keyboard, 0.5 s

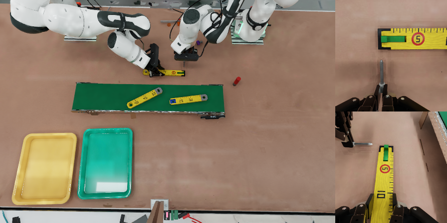R -20 1020 581, 64 77 -2, -2 0 -100, 34. L 109 1008 664, 1 100 7, -100 0 3, 9. Camera 1036, 1 95 32, 100 -1 0

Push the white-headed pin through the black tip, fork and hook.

R> x34 L> x9
